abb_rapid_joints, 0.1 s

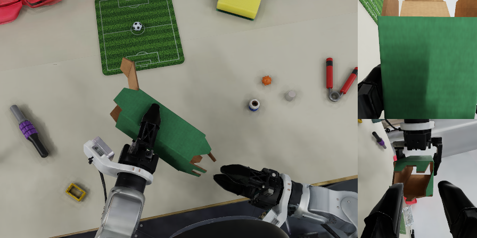R joints 9 -53 7 -19 -42 -47 -17, 191 -67 120, 47 87 13, 11 -20 97, 38. L joints -13 26 -25 -39 -92 -8 38, 308 43 137, 91 -39 -13, 1 -30 95, 64. Camera 103 28 672, 34 -7 -94, -20 -98 0
T_ROB_R: MoveAbsJ [8.7,-52.9,7.1,-19.4,-42.1,-47.2,-16.9], vmax, fine, tool0;
T_ROB_R: g_MoveTo 38.3;
T_ROB_L: MoveAbsJ [-13.4,25.6,-25.3,-39.2,-92.1,-8.0,37.6], vmax, fine, tool0;
T_ROB_L: g_MoveTo 64.1;

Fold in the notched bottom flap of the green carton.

T_ROB_R: g_MoveTo 37.8;
T_ROB_L: MoveAbsJ [-12.8,23.3,-24.9,-40.3,-91.2,-9.0,39.8], vmax, fine, tool0;
T_ROB_L: g_MoveTo 23.4;
